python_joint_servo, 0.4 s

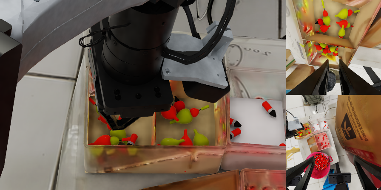R joints 15 78 98 -84 8 13, 279 -181 306, 45 -2 -89, -1 -100 1, 98. L joints -18 130 113 -75 -6 44, 419 116 72, 0 11 -99, -88 -47 -6, 25. Camera 0 -3 703, 57 13 -81, 30 -95 6
right.servo_j([0.261, 1.366, 1.710, -1.462, 0.135, 0.235])
right.gripper.move(0.098)
left.servo_j([-0.311, 2.272, 1.974, -1.304, -0.112, 0.769])
left.gripper.move(0.025)

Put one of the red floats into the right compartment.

left.servo_j([-0.295, 2.295, 1.956, -1.304, -0.082, 0.957])
